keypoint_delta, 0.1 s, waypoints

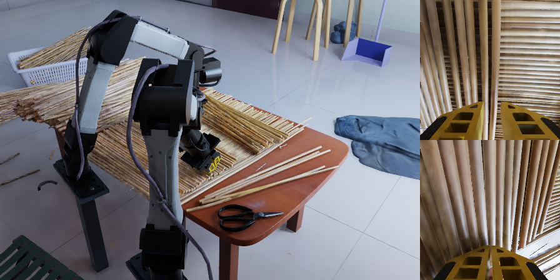R 3 643 883, 38 86 34, 62 -51 60, 0. L -72 626 1077, -6 100 -1, 69 5 72, 14. Camera 671, 0 53 85, 100 0 0

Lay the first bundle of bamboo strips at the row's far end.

R496508498491505495491507496 L521468517533493515537503523
